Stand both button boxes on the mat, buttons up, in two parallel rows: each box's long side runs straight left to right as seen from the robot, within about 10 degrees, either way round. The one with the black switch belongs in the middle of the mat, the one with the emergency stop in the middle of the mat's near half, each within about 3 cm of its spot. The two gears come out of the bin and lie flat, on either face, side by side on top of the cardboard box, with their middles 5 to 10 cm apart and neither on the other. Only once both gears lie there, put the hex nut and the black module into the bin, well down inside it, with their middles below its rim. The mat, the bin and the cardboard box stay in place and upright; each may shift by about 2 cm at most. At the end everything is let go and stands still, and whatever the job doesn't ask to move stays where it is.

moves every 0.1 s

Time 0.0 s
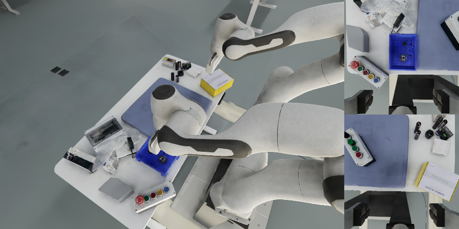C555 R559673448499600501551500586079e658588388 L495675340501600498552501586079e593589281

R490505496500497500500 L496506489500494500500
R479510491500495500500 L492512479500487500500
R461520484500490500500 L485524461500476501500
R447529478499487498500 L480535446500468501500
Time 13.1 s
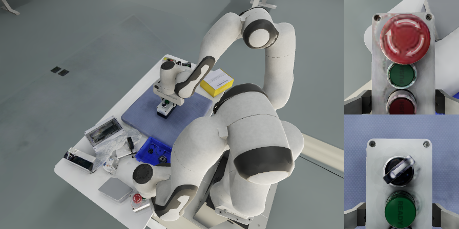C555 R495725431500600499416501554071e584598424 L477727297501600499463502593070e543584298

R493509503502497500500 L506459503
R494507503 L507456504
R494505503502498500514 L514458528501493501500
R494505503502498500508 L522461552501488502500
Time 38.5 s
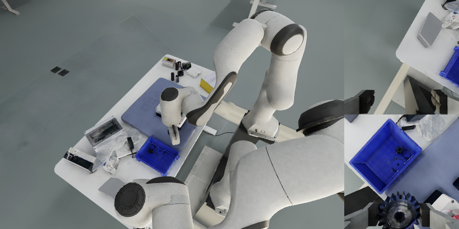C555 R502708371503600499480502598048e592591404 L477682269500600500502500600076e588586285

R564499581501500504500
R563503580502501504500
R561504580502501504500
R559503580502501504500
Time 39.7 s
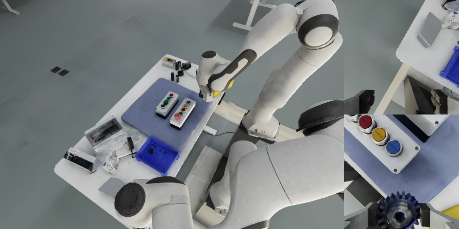C555 R549714439503600497481503598048e623582405 L477682269500600500502500600076e588586285

R551504578503500503500
R552504578504500503500
R554505577504500502500
R555507575504499501500
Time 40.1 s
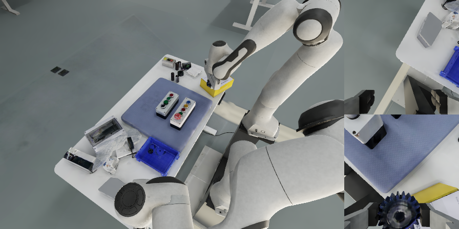C555 R564714462500600497481503598048e626582409 L477682269500600500502500600076e588586285

R555510575503499501500
R553512576503499500500
R549516576
R546520576503499498500
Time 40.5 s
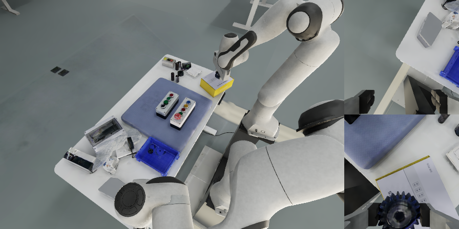C555 R581715482498600498481502598048e626582415 L477682269500600500502500600076e588586285

R536528563503499498500
R527535550502499498500
R514537532
R506536519
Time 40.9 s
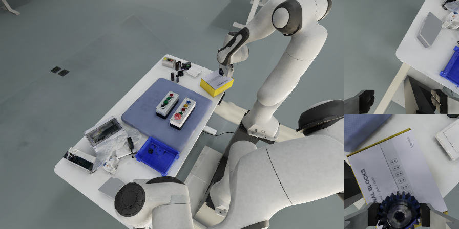C555 R589722495499600498480501598048e619585425 L477682269500600500502500600076e588586285

R502529512
R501523508
R500516507
R500512507
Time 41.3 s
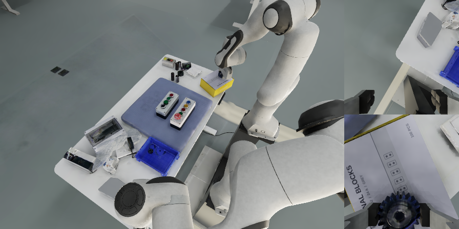C555 R589728495500600498480502598048e614587431 L477682269500600500502500600076e588586285

R501508504
R503506502
R503505502503501500528
R503505502503501500528
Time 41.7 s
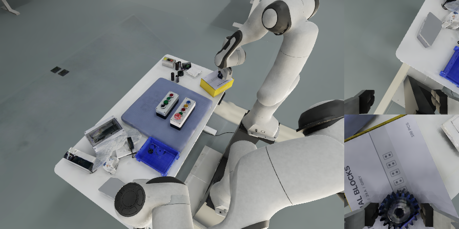C555 R589729496500600498480502598065e614587432 L477682269500600500502500600076e588586285

R503505502503501500520
R504505501
R504505501
R504506500
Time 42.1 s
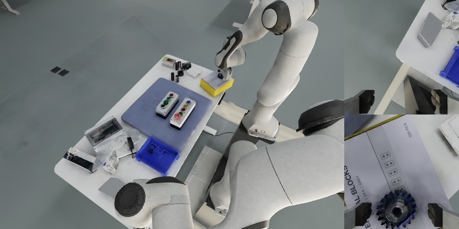C555 R589729496499600500480500598075e614588432 L477682269500600500502500600076e588586285

R504506499
R502504499
R501502499
hold
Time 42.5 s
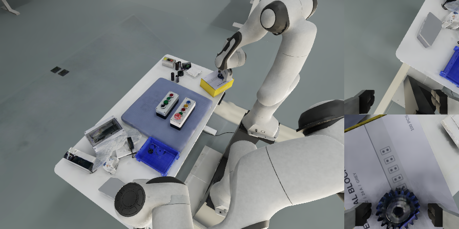C555 R590730496500600500480500598075e613588433 L477682269500600500502500600076e588586285

hold
R499499500
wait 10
R500488497
R500478495
R487471480500501500500
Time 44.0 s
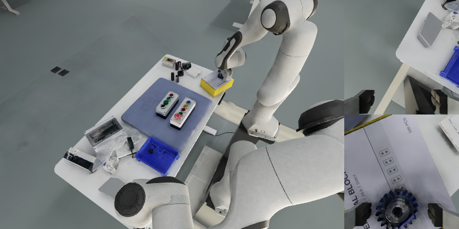C555 R589729496500600501482499598075e614587431 L477682269500600500502500600076e588586285

R476467464499502499500
R461469445499504500500
R450474432499504500500
R445479426499504500500
